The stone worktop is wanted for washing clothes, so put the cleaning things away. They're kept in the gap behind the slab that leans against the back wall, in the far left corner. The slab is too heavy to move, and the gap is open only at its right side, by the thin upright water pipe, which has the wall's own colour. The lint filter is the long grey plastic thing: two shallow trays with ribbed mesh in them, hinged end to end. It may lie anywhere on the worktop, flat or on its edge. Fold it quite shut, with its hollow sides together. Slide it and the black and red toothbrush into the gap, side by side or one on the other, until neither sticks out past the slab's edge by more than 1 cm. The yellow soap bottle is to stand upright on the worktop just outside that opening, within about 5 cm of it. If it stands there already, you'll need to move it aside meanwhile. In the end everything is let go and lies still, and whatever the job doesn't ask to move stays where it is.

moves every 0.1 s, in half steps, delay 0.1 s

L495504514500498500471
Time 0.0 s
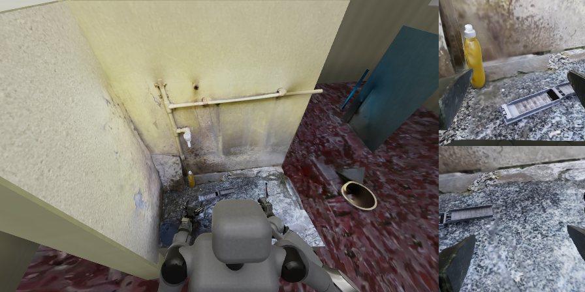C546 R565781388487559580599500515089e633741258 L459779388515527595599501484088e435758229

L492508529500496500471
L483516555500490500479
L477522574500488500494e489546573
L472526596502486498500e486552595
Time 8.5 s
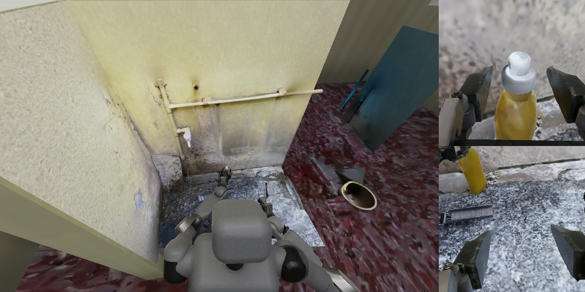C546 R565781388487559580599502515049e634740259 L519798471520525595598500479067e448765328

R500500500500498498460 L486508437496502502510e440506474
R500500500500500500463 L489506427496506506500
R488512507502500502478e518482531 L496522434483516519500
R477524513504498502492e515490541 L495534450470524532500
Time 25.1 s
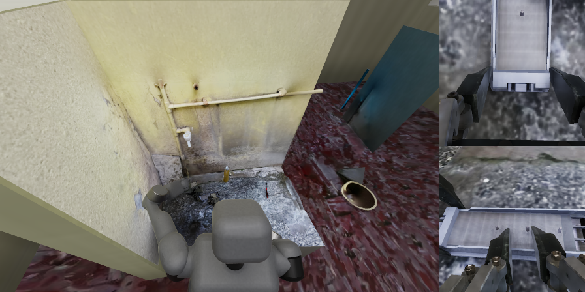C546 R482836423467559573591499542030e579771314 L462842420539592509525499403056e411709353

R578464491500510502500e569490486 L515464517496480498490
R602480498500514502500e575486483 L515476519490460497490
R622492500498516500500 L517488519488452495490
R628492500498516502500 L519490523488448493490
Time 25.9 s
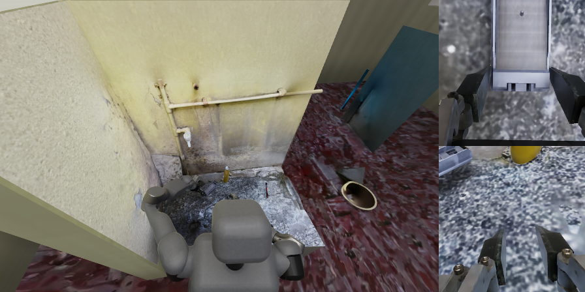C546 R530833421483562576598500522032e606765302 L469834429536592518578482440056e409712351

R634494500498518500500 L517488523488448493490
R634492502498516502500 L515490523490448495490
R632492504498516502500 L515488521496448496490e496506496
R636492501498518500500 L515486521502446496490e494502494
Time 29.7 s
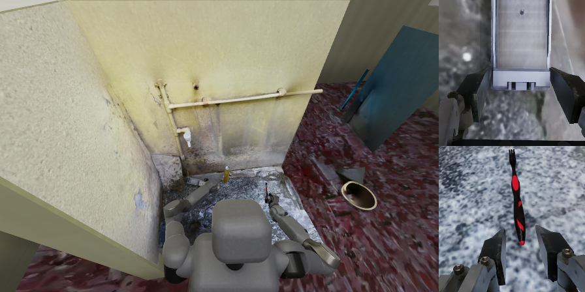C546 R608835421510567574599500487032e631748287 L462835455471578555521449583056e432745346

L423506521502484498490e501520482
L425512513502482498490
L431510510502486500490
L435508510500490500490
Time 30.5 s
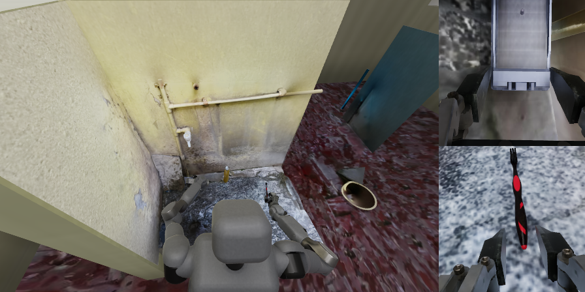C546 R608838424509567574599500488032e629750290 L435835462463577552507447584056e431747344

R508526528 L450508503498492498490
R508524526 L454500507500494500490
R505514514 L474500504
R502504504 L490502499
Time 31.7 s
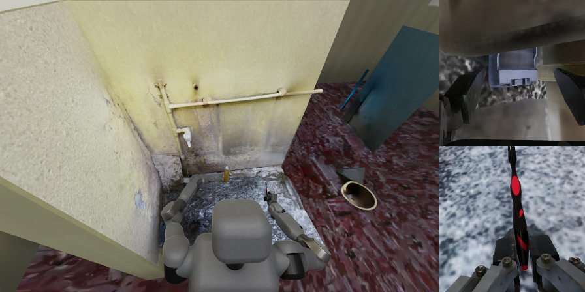C546 R609841428510567573599500487014e626753294 L427835463460577549502447585066e431746344

R478450499502498500490 L549478485500504502500
R452454497502494500490 L555478479498508504500
R405478488500488502490 L547484475495518510500e489514483
R381492485500484500490 L535490478493528516500e487516479
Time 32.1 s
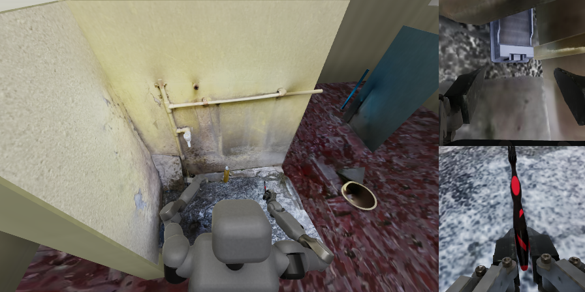C546 R601833428508566574600499490014e626752293 L436830460460576551511448585066e429747343

R357504481500482500490 L528498474491528517500
R353502481500482502490 L524496474491528519500
R353498485500482502490 L525496480493524514500
R357498487500482502490 L519496485495518512500
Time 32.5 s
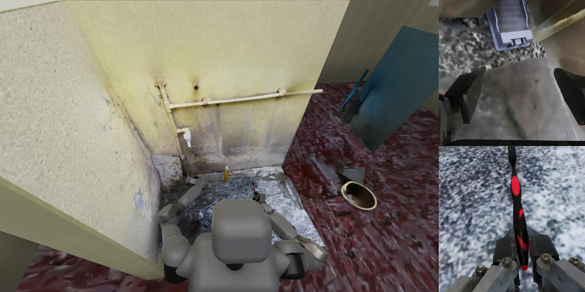C546 R573834424499567574600499502014e620757295 L440829455461574554532456584066e426748340

R355498485500482502490 L509498491498510506500e497512488
R357498485500482502490 L506500496e503516488
R355498485500482502490 L501508492
R357496485502482502490 L504506496
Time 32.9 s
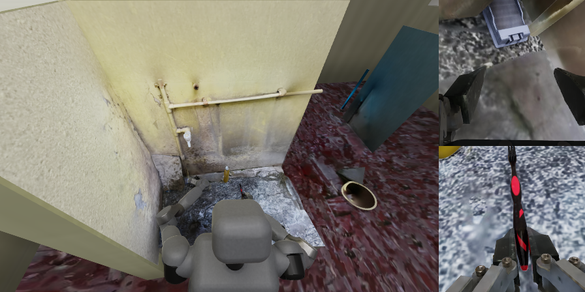C546 R546834421490567573599499515014e611763299 L441828455461573556536457582066e425749339

R357498485502482502490 L504504498
R361500485500482500490 L502504498
R361500485500482500490 L500504496
R359498487500482502490
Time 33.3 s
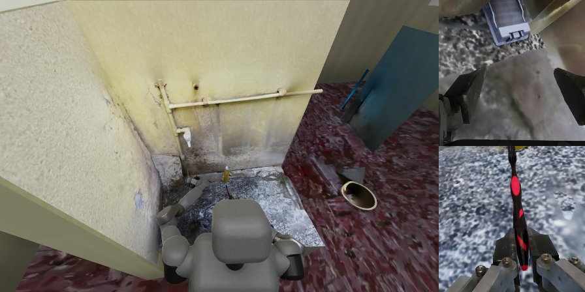C546 R518834418480567572596500527014e600768304 L442829454461573556537457582066e425749338

R363500485500484500490 Le507512492
R363498485500484500490 Le507512492
R385502487500486500490e449498547 L504502498
R407504492500488500490e463492548
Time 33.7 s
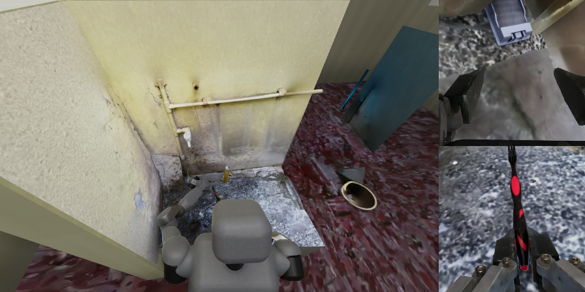C546 R492835414472567569593501537014e587771310 L442829454461574555536457583066e425750338

R440518500502492498490 L498496502
R456530501
R480534499
R492528501
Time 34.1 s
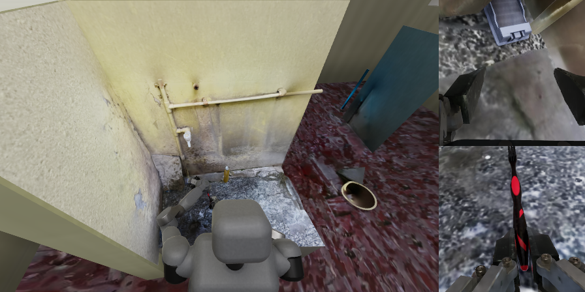C546 R483840414470567568591500541014e581770316 L441828454461573556537457583066e426751337

R498514502e501492516 Le508510496
R498504500e505492516 Le508508496
R500496504 L502504498
R504498504
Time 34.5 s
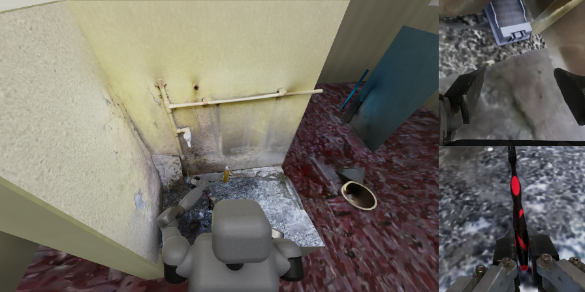C546 R482842414470567568591500541014e581770317 L442829454461574555536457583066e426751337

R504500502
hold
hold
hold
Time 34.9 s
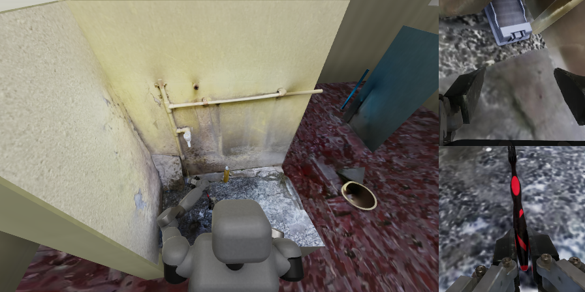C546 R482842414470567568591500541014e581769317 L441829454461573556537457583066e426751337

hold
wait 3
R500500500500500500520 L500500500500500500465
R500502500500500500520 L500500500500500500465
R505488486500500500516 L500500500500500500474
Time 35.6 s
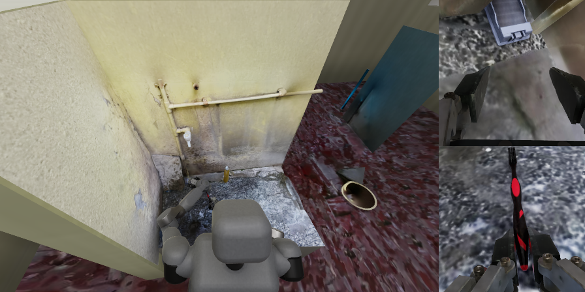C546 R483842414470567568591500540026e582769317 L441829454461574555537457583040e426752337

R512474473500500500506 L500500500500500500491
R528458460e551492487
R543448455500502502500e565488484
R572436461502506502500 L513500487498506504500
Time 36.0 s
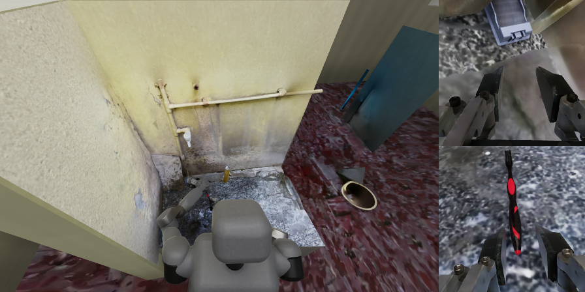C546 R489834408471567569592499539032e590768314 L441829454461574555537457583032e426752336

R590430464502508502500 L524502474497510508500
R606426471504510502500 L549506447495522514500e488518471
R608424471504510504500 L564506430493530518500e482522463
R610426469504510502500 L583512411491534521500
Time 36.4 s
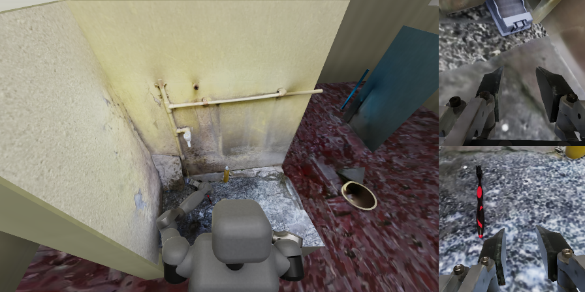C546 R508820402475565572594500533032e608762307 L449829445461571558551464578032e424754333

R612424471504510502500 L588508408491538523500
R610422471504510502500e596434460 L592510404489540523500
R611422473504510502500e592424460 L588508406489538523500
R609422473504510502500 L588506406491538523500
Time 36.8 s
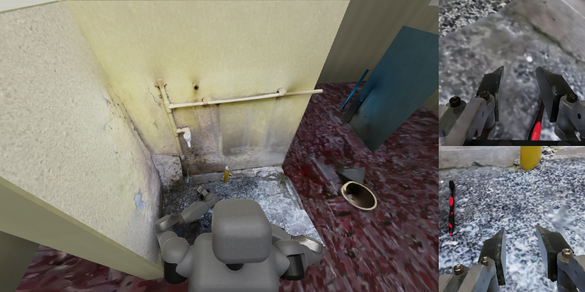C546 R530805396479563575596500526032e626750298 L465831427465569563575480563032e422756328

R613424473504510500500 L586508404491538523500e508522473
R613424473504510500500 L580512409489536523500e512526471
R611424473504510500500 L577512413489534521500
R593436476504508500500 L553512445495522512500
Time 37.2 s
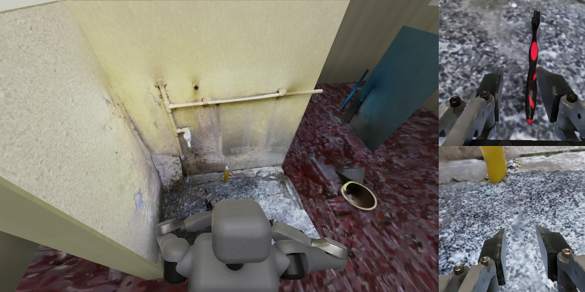C546 R553790391485561578598501519032e642731290 L481832410470567567591498542032e423759324

R579446481504506500500 L530520466496510504500
R553466485 L509512485e509516481
R534478492 L502506494e507516480
R514492495e505482492
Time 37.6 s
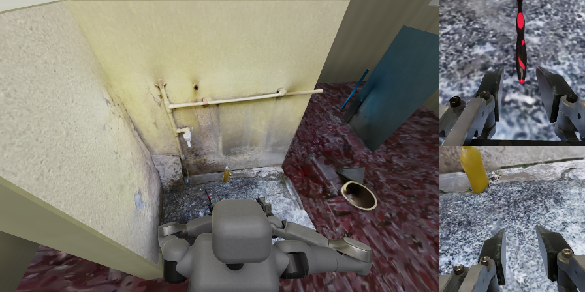C546 R564782388487559579599501516032e649713285 L485834406472568568592500538032e425761322

R506496500
hold
hold
hold
